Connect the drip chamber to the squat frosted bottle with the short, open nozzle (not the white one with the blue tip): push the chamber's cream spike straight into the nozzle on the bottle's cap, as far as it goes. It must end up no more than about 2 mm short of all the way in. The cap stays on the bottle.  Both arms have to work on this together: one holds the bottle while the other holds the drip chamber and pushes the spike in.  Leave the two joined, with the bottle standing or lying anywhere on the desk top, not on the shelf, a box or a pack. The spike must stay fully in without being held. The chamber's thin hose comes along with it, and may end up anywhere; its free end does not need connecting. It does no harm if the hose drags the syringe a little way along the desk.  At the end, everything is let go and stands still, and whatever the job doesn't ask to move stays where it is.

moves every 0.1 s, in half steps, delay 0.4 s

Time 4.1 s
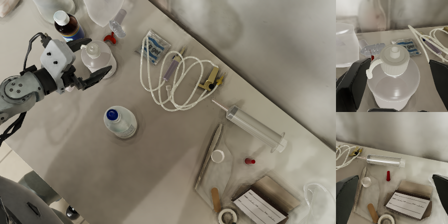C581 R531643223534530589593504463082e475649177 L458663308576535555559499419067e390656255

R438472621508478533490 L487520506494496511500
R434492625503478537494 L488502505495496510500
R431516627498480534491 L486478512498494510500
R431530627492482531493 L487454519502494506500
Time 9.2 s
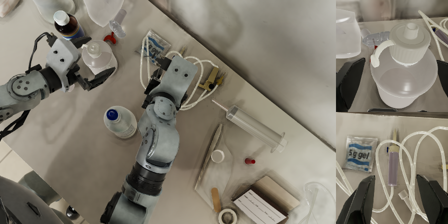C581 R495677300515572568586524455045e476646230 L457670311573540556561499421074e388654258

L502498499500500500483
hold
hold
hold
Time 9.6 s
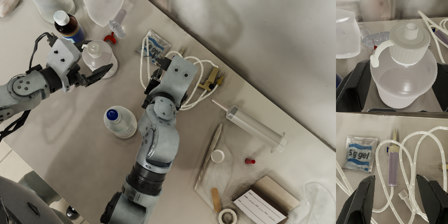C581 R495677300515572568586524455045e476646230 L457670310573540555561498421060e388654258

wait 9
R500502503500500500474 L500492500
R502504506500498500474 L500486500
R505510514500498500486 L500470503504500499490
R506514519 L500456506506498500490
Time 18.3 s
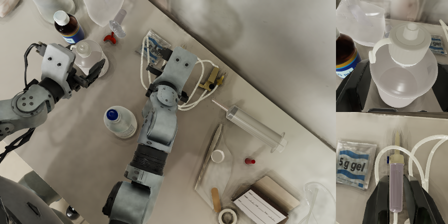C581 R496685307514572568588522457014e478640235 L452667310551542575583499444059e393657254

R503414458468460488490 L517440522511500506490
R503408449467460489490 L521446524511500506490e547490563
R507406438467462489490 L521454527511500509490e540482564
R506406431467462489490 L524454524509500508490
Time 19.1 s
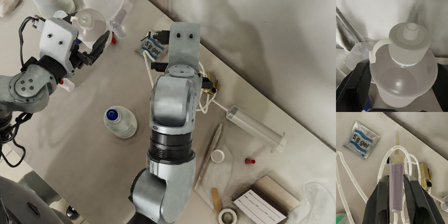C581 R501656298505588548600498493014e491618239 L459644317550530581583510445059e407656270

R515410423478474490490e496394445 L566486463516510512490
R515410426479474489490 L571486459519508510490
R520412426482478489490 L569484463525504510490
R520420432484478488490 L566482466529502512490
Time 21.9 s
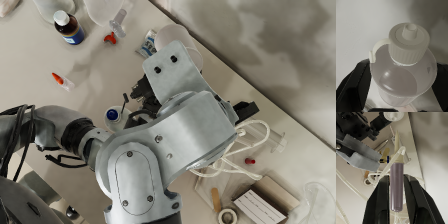C581 R507609267519596522584473546014e490571217 L499626293545473585576562479059e441647269

R495508510492502497490
R496510511488504495490
R498512510489504494490
R501510507490504495490
R507506502495504497490
R506504500
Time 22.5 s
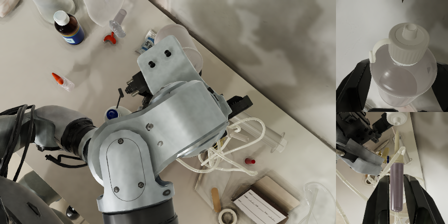C581 R506610268519596519584474547014e489571219 L499626293545473585576562479059e441647269

R507504499
R506504498
R506504498e493496501
R506502498
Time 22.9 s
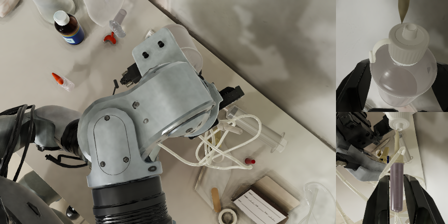C581 R505611270521597515584474548014e487571222 L499626293545473585576562479059e441647269

hold
hold
hold
hold
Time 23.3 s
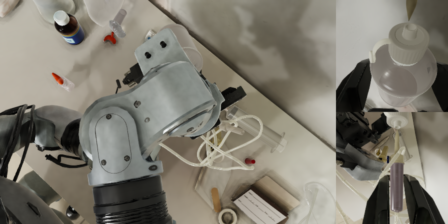C581 R505611270523596514584473547014e487571223 L499626293545473585576562479059e441647269

hold
hold
hold
R500500503
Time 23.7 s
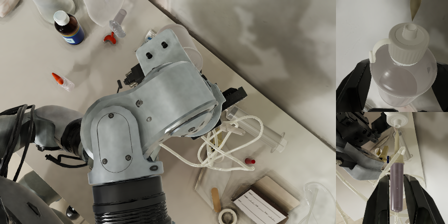C581 R506611269522597513584474547014e486570223 L499626293545473585576562479059e441647269

hold
R498502504
R500504506
R496508511
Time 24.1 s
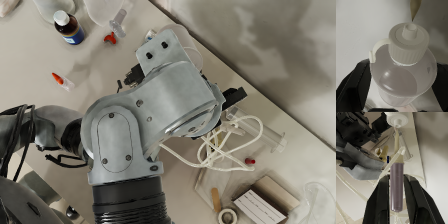C581 R506611270522597513584474547014e486570223 L499626293545473585576562479059e441647269

R496512517 Le498508489
R493516522 Le498508486
R491518524
R493518525 L500498500
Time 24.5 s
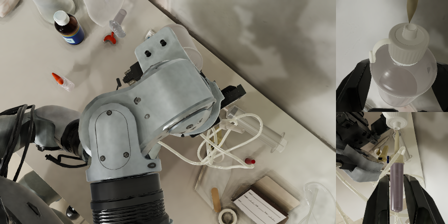C581 R506612270523596514584473547014e486571224 L499626293545473585576562479059e441647269

R493518525
R493514519e486504518 L505496490
R496508514e488500511 L507492486
R497506508 L507490483
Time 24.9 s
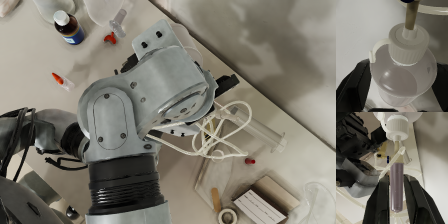C581 R504614274523596513584473548014e485572227 L499626293545473585576562480059e441648268

R498504507 L507490483
R497502505 L506492489
R497500505 L505494493502506496490
R497500505 L505496496503506495490
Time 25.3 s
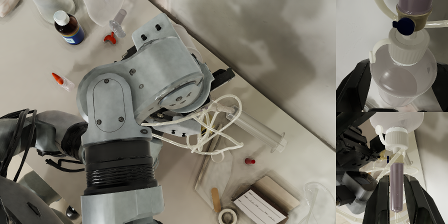C581 R504616276523596513585474546014e483573230 L499626293544474586575563480059e441648267

R497502505 L503498497502504496490e495508494
L503498495e496508490
L503498495
L505496493
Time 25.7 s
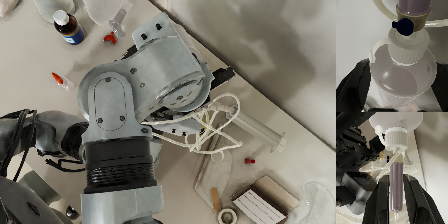C581 R504617277523596513585474546014e483573230 L499626293544474586575563481059e441648267

L506498492
L506498492
L506498492
L505498493
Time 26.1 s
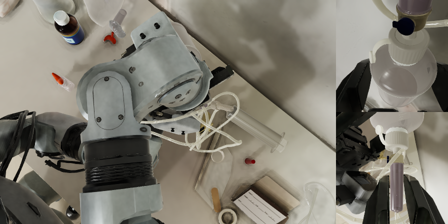C581 R504617277523596513584473547014e483573230 L499626294544473586576562481059e441648267

L505498493
L505498493
L503498495
L503498495
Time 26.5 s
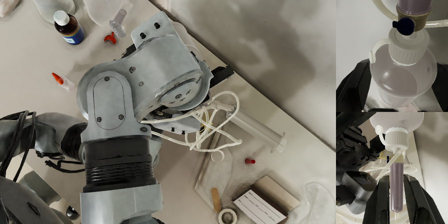C581 R504617277523596514584473547014e483573230 L499626294543473586576562481059e441648267

L503498495
L503498495
L503498495
L503498495
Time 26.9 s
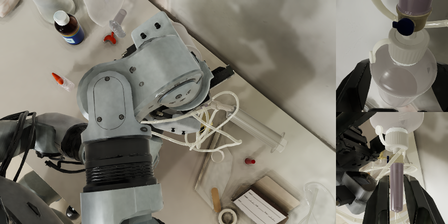C581 R504617277523596513585473546014e483574230 L499626294543473586576562481059e441648266

L503498495
L503498495
L503498495
R500500500500498500517 L503498495
R500500500500498500517 L502498496
R499500498500500500513 L502498496
R503500495 L494500511
R503500495 L494502511
R503500497 L494502508
R503500497 L497502505
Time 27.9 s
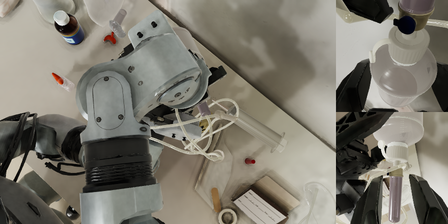C581 R503617278522596515583473549029e483574230 L500626291546473584576561478059e441648266

R503498497
hold
R497486497
R495474497
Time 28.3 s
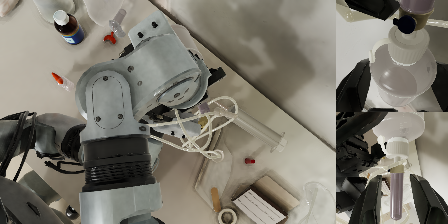C581 R503617278522596514584474548030e483574230 L500625292545473585576562479059e441648266

R493452492503498500500
R492436491504498502500
R504428480512494508500 L500506506494504502490
R520428469522492513500 L502508511488508505490
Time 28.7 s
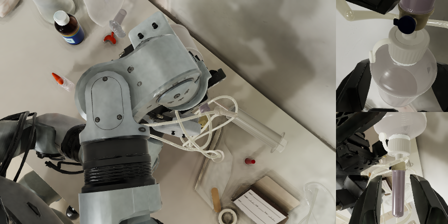C581 R503616277522597513584474547030e482573230 L500625292545473585576562480059e441648266

R540440454527488519500 L504518520477518510490
R549454446528482520500 L508524525468524512490
R553466448526480517500 L508530527461528513490
R548472452525480513500 L510536526457530511490
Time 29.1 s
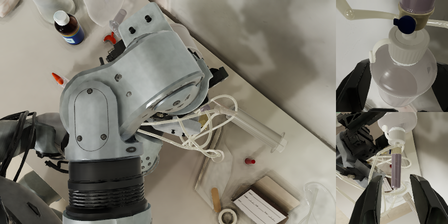C581 R501607275519597517584475548030e480570227 L500626293545473585576562479059e441648266

R539478466519484510500 L508542527454530511490
R529484475514488507500 L510546523453532510490
R515490490507492505500 L510554520453532510490
R505494496504496505500 L509556519453530507490
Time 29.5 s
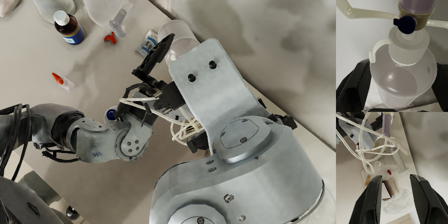C581 R512596264503592538585478547030e490569210 L500630298558494581566562458059e438648271

L511558512452530503490
R495500504 L509562511450530501490
R494498505 L509566508452530500490
R494498505 L510568505452530497490
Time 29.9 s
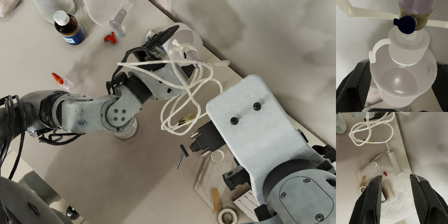C581 R518593259498589545584477549030e493570204 L501637303569516570554553435059e434647276

R495498504 L508568503455528494490
R497498503 L507566499457528490490
L506556498464524489490
L506546500471520488490
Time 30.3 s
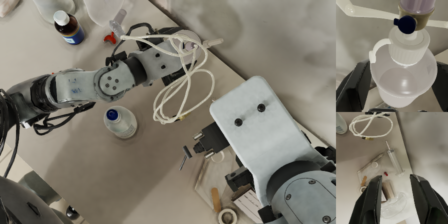C581 R518593259497589545584478549030e492570204 L502650306579538548538530413059e427647281

L504528499481514490490
L503518500488510492490
L502506499493506495490
L500500500496504495490
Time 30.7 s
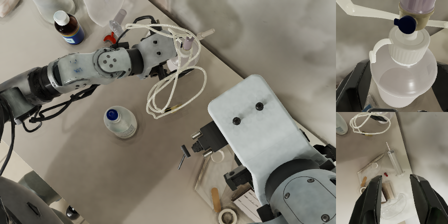C581 R517593260497589545584478550030e492570205 L503662307586544525525507403059e422648282

hold
L500496500
hold
hold
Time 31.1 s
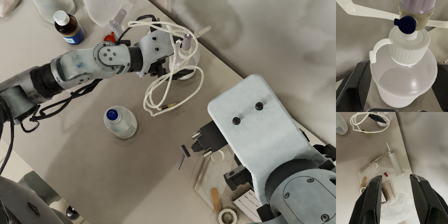C581 R517593260497589545584478550030e492570205 L503666307588543518520500402059e422648282

hold
hold
hold
hold
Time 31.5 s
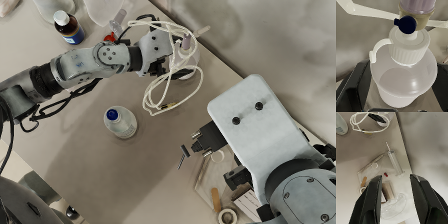C581 R517593260497589545584478550030e492570205 L503666307589543517519500402059e421648282

hold
L500502500
L500506500
L500512500
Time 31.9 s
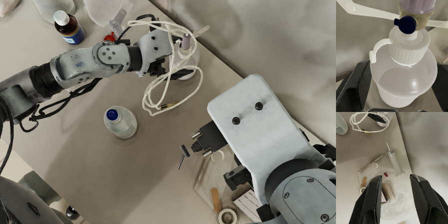C581 R517593260497589545584478550030e492570205 L503666307589542517519499402059e421648282

L500520500
L502524499
L503524497
L502518499
L500514497
L500508497503500503523
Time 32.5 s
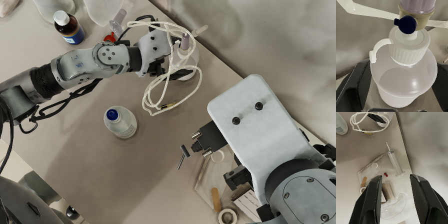C581 R517593260497589545584478550030e492570205 L503668307590541516519497402059e421649282

L502508496503500503523
L499508496501500504517
L499506496
L499506496
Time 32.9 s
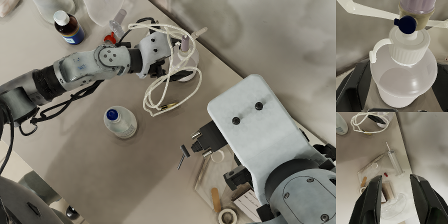C581 R517593260497589545584478550030e492570205 L503670307590541516519497402062e421649281

L500506497
L500506497
hold
hold
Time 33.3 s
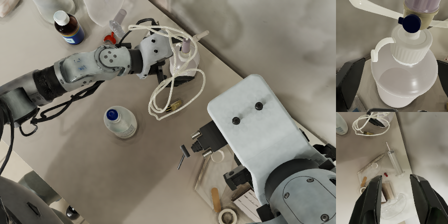C581 R517593260497589545584478550030e492570205 L503670307590541517519497402081e421649281

L493500498
L487496498
L473492494
L465486493
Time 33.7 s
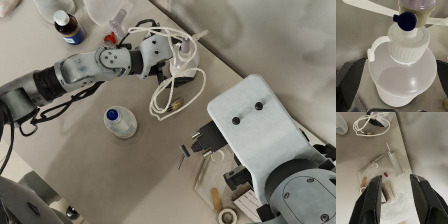C581 R517593260497589545584478550030e492570205 L503670307589542516519498402081e421649281

L457478493
L454474490
L442468492
L434464494
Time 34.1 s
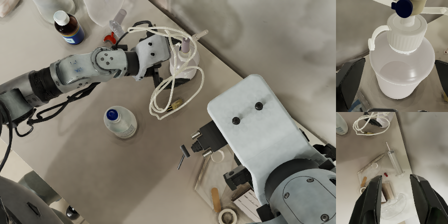C581 R517593260497589545584478550030e492570205 L501671306589543517519500402081e419650281

L429456495
L425456497
L441460499
L459468499498502494500
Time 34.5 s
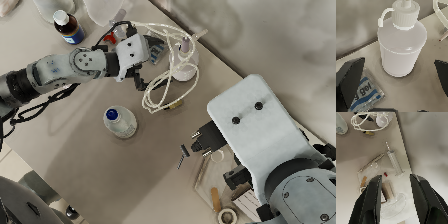C581 R517593260497589545584478550030e492570205 L490668305588544517519500402081e409650280

L479480500
L490490501
L496494501
L496498501
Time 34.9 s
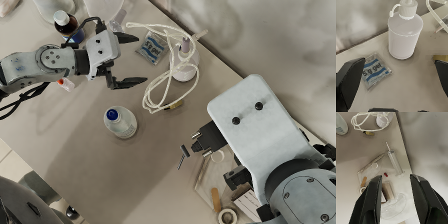C581 R517593260497589545584478550030e492570205 L479663305588544518520500402081e398648280

L496500501
L496500501
hold
hold
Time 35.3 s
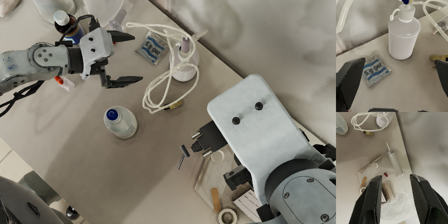C581 R517593260497589545584478550030e492570205 L477661305589542516519499402081e396648279

hold
hold
hold
hold
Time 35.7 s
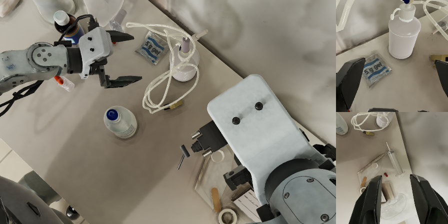C581 R517593260497589545584478550030e492570205 L476661305589542516519498402081e396648279

hold
hold
hold
hold
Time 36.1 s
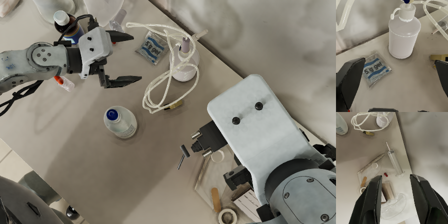C581 R517593260497589545584478550030e492570205 L476661305589542516519498402081e396648279

hold
hold
hold
hold
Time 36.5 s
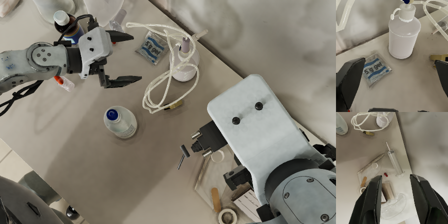C581 R517593260497589545584478550030e492570205 L476661305589542516519498402081e396648279

done
